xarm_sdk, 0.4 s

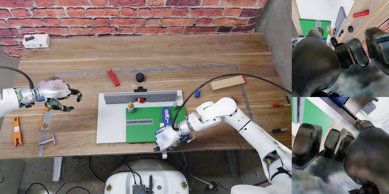R 315 -76 66, -25 3 -97, 0 -100 -3, 15, tips 43 -147 236, 44 -172 237, 32 -140 150, 53 -143 142, 67 -149 120. L 455 285 263, -8 -38 -92, 80 -58 17, 27, tips -6 148 237, -6 184 235, 4 149 142, 22 154 132, 41 162 118. Camera 0 22 1123, 48 -2 -88, -5 -100 0
right.set_servo_cartesian([314.5, -76.4, 66.2, -178.3, 14.2, 0.5])
right.set_gripper_position(139)
right.move_thumb(43.0, -147.4, 236.5)
right.move_index(43.8, -172.0, 236.9)
right.move_middle(31.6, -140.3, 150.0)
right.move_ring(53.2, -143.4, 142.3)
right.move_little(67.0, -149.2, 119.7)
left.set_servo_cartesian([455.1, 284.9, 262.7, 169.5, 20.7, 50.5])
left.set_gripper_position(237)
left.move_thumb(-6.0, 147.6, 237.1)
left.move_index(-5.7, 183.9, 235.3)
left.move_middle(4.1, 149.1, 142.0)
left.move_ring(22.1, 153.5, 132.4)
left.move_little(40.8, 162.1, 118.0)

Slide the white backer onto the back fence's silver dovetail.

right.set_servo_cartesian([324.5, -76.8, 65.4, -178.2, 14.4, 0.4])
right.set_gripper_position(0)
left.set_servo_cartesian([455.2, 284.9, 262.7, 169.5, 20.7, 50.6])
left.set_gripper_position(255)
left.move_thumb(-5.9, 147.8, 237.0)
left.move_index(-5.6, 183.5, 235.1)
